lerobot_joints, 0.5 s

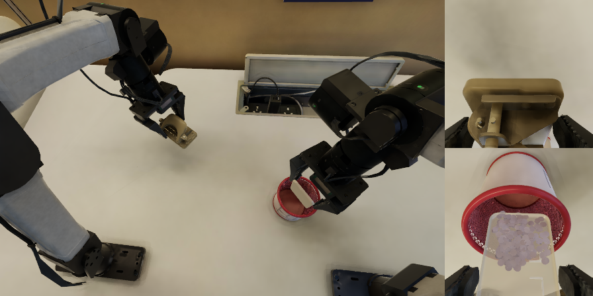R joints 34 84 67 -74 -18 86, 171 -132 138, -19 24 -95, -79 -62 0, 54. L joints -13 112 93 -79 19 -69, 316 180 115, -20 -28 -94, 83 -55 -2, 51. Camera 50 2 566, 42 9 -90, 10 -99 -5
{"right_j1.pos": 34.1, "right_j2.pos": 84.2, "right_j3.pos": 67.0, "right_j4.pos": -73.6, "right_j5.pos": -17.6, "right_j6.pos": 85.6, "right_grip.pos": 67, "left_j1.pos": -13.4, "left_j2.pos": 112.1, "left_j3.pos": 92.9, "left_j4.pos": -78.6, "left_j5.pos": 18.7, "left_j6.pos": -69.1, "left_grip.pos": 63}

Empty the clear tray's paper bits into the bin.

{"right_j1.pos": 20.4, "right_j2.pos": 82.8, "right_j3.pos": 59.3, "right_j4.pos": -67.5, "right_j5.pos": -38.1, "right_j6.pos": 83.9, "right_grip.pos": 17, "left_j1.pos": -13.4, "left_j2.pos": 112.1, "left_j3.pos": 92.9, "left_j4.pos": -78.6, "left_j5.pos": 18.7, "left_j6.pos": -69.1, "left_grip.pos": 13}
